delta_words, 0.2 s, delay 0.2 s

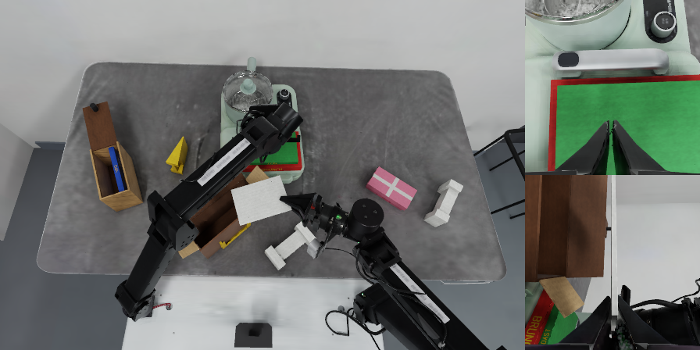R 79 691 229, -88 18 43, -15 -98 10, 3. L 36 765 430, -1 85 52, 100 0 1, 0. Camera 941, 4 92 39, 100 -4 0

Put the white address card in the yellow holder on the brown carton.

R up 5 tipaway 1 tipleft 1 close 3 L right 0 tipaway 0
